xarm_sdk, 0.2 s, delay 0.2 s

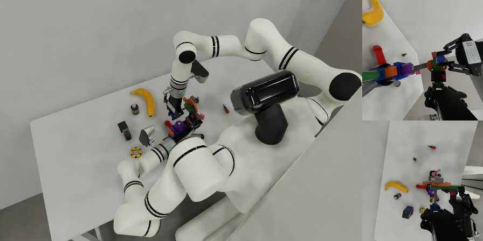R 336 99 222, 5 13 -99, -99 -12 -7, 18. L 265 28 198, 25 -96 -11, -19 -16 97, 22. Camera -176 348 1035, 48 -27 -83, -49 -87 0
right.set_servo_cartesian([335.5, 99.1, 221.8, -175.9, 6.9, -82.3])
right.set_gripper_position(246)
left.set_servo_cartesian([264.5, 27.9, 197.9, 96.5, -12.8, 13.3])
left.set_gripper_position(312)

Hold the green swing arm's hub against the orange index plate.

right.set_servo_cartesian([336.3, 91.4, 221.1, -176.0, 6.6, -82.5])
right.set_gripper_position(0)
left.set_servo_cartesian([263.5, 24.2, 197.4, 96.7, -13.0, 13.5])
left.set_gripper_position(0)
